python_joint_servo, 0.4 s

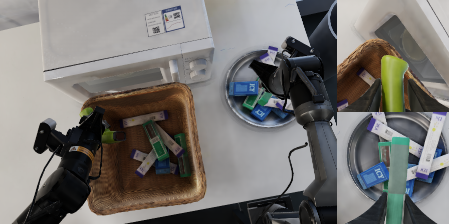R joints -8 94 -72 -3 63 41, 340 -340 165, 17 -8 -98, -72 -69 -7, 18. L joints -43 80 -66 37 55 -114, 309 116 256, 67 -3 -74, 57 -62 54, 31. Camera 158 -104 889, 22 6 -97, -16 -98 -10
right.servo_j([-0.132, 1.644, -1.251, -0.058, 1.100, 0.723])
right.gripper.move(0.018)
left.servo_j([-0.758, 1.401, -1.152, 0.646, 0.964, -1.982])
left.gripper.move(0.031)

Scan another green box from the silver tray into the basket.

right.servo_j([0.011, 1.387, -1.236, 0.114, 1.139, 0.623])
right.gripper.move(0.015)
left.gripper.move(0.000)
